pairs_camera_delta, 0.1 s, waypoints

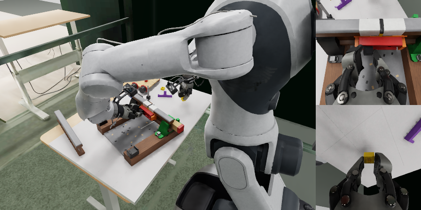R 148 -41 1145, -10 78 62, -40 -60 69, 21. L -91 36 963, 65 7 76, 66 45 -60, 20. Camera 698, 0 -80 -60

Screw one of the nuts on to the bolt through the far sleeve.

R: position x=-10 y=-6 z=-14 rotation rx=+2.1 ry=-9.0 rz=+2.1 grip=-21 | L: position x=-1 y=+0 z=-1 rotation rx=+0.3 ry=+0.5 rz=+0.0 grip=-20
